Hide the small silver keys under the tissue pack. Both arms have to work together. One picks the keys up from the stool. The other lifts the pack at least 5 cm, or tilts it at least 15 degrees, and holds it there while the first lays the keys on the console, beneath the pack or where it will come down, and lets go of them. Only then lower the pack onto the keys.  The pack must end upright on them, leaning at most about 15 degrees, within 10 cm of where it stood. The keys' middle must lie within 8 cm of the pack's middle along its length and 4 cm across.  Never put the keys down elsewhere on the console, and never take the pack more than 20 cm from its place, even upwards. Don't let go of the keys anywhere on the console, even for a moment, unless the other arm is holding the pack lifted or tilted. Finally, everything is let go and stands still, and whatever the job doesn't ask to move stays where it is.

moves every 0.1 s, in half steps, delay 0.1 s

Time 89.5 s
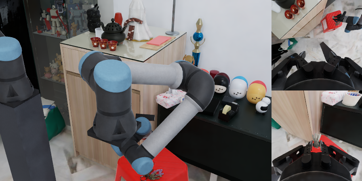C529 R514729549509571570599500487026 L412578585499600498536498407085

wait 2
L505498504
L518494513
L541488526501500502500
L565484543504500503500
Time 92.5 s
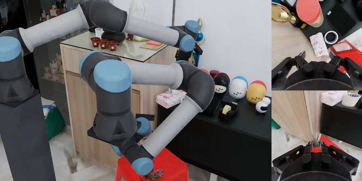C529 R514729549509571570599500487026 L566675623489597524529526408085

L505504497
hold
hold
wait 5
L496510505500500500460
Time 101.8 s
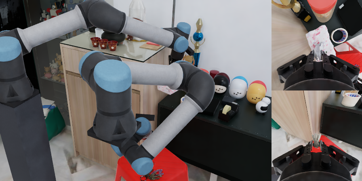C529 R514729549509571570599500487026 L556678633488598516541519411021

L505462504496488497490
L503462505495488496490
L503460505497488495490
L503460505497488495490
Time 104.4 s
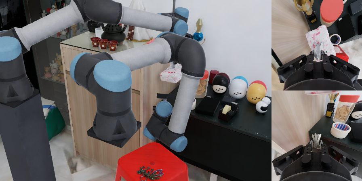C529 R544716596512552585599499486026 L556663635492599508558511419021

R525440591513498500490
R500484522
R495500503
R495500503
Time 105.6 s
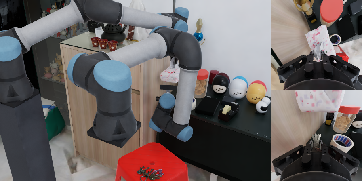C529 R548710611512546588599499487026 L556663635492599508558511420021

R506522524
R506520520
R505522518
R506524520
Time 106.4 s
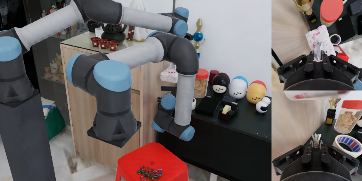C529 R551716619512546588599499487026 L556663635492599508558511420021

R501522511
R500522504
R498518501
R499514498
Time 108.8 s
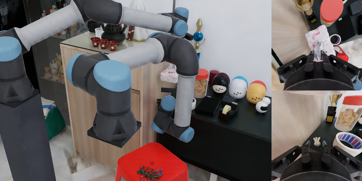C529 R550717616511548587599500487046 L556663635492599508558511420021

R503476485502498499518
R504476482502496499518
R505472475502496499517
R504474473502496499505
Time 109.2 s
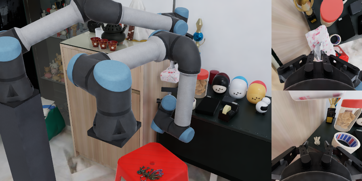C529 R549714612509548587599500489064 L556663635492599508558511420021

R504474473
R504474473502496499500
R503472476502496499500
R503476480
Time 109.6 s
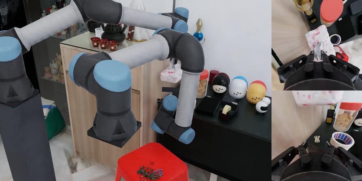C529 R549711607507548588600501492064 L556663635492599508558511420021

R505476479502496499521
R506476477502496499521
R504474473502494499521
R504474473502496499509
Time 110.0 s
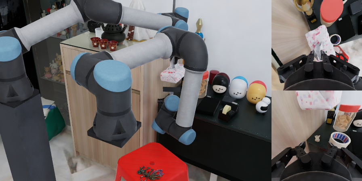C529 R549708603505548588600501494085 L556663635492599508558511420021

R504474473
R504474473502496499500
R504474473
R504476478502496499500
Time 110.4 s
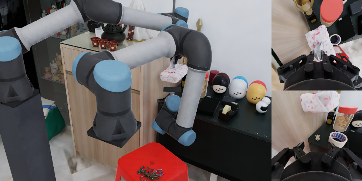C529 R549705597502547588600501497085 L556663635492599508558511420021

R505484488
R505488497
R505492502
R505492502
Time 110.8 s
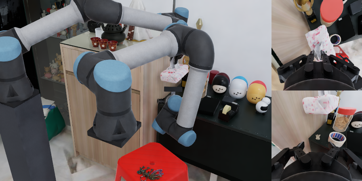C529 R549704596502547588600501498085 L556663635492599508558511420021

R505492502
R504492500
R503496501
hold
hold
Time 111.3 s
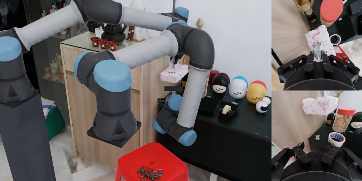C529 R549703596502547588600500498085 L556663635492599508558511420021

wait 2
L504558498503500505490
L501664493507502514490
L496706488509502518490
L491640491506502511490
L495546496
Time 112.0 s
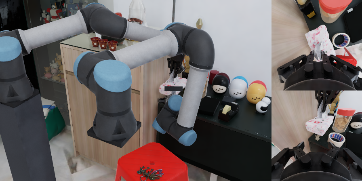C529 R549703596502547588600500498085 L556689634485598513556519420021

L497508499
L497508499
L496508500
L496508500
L496508500
L497506499
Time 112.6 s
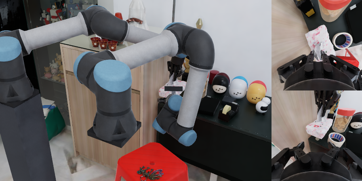C529 R549703596502547588600500498085 L556689634485598513556519420021

L497506499
L497504499
hold
hold
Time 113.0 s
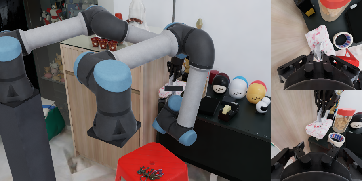C529 R549703596502547588600500498085 L556690634485598513556519420021

L498514501
L498526501
L500534500
L501530502
L503530501
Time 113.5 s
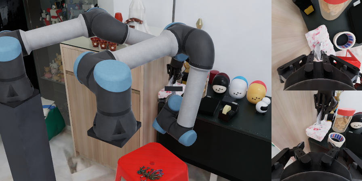C529 R549703596502547588600500498085 L556695634484598512556519419021

L503528501
L503524501
L503520501
L503512501
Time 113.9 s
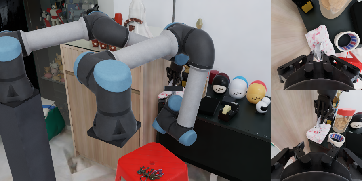C529 R549703596502547588600500498085 L556700634484598512556519420021

L503510501
L503506501500500500529
L502504499500500500529
L499504498500500500529
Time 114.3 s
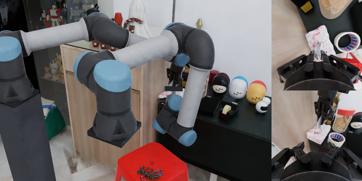C529 R549703596502547588600500498085 L556701634485598513556519420030

L499504498500500500520
L502498499500500500508
L503496501
hold
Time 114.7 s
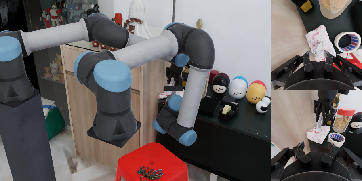C529 R549703596502547588600500498085 L556701634484598512556519420050

hold
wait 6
L501490497
L504478495
L506468495
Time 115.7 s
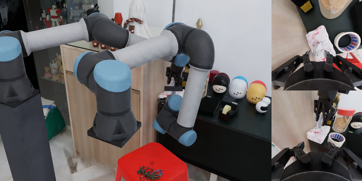C529 R549703596502547588600500498085 L556700634484598512556519420050

L506464495
L507462496
L507460496
L507464496
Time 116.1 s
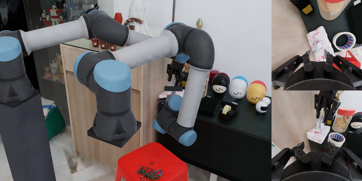C529 R549703596502547588600500498085 L557695633484598512556519420050

L507462496
L506464495
L506460495
L506460495
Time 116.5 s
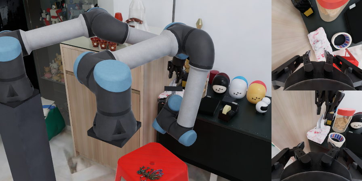C529 R549703596502547588600500498085 L558689632484598512556519420050

L506460495
L506462495
L506460495
L507466496
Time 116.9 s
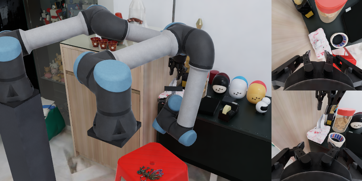C529 R549703596502547588600500498085 L559683631484598512556519420050

L505476497
L504488498
L502492499
L504492500
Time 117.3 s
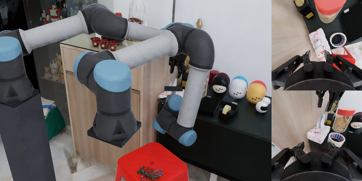C529 R549703596502547588600500498085 L559682631484598512556519420050

L503492501
L502492499
L500496500
hold
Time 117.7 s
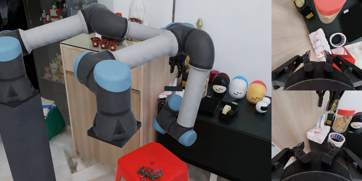C529 R549703596502547588600500498085 L559681631484598512556519420050

hold
hold
hold
hold
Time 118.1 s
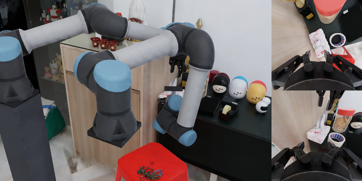C529 R549703596502547588600500498085 L559680631484598513556519420050

hold
hold
hold
hold
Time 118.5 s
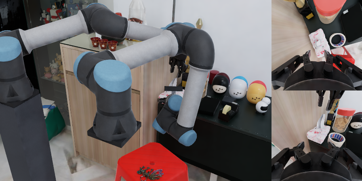C529 R549703596502547588600500498085 L559680631484598513556519420050

hold
hold
hold
hold
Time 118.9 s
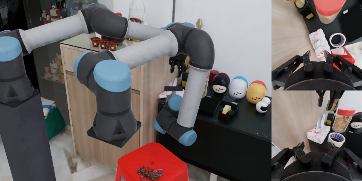C529 R549703596502547588600500498085 L559680631484598513556519420050

hold
hold
hold
hold
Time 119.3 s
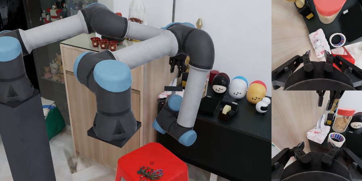C529 R549703596502547588600500498085 L559680631484598513556519420050

done
